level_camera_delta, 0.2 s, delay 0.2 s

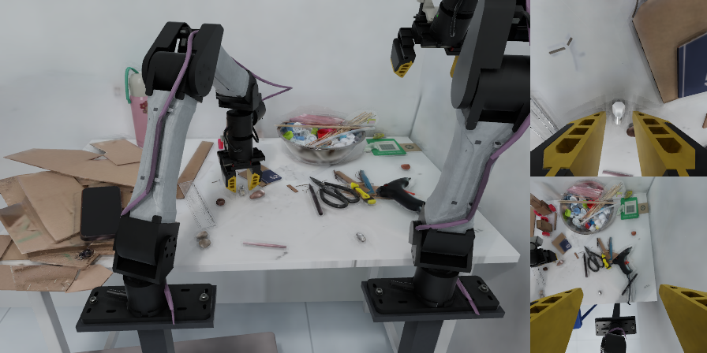R 310 189 762, -2 88 47, 100 1 2, 94. L -56 489 843, 0 100 0, 96 0 28, 33. Camera 509, 0 48 88, 100 0 0

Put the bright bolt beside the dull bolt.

R500500500 L500505498499498500501
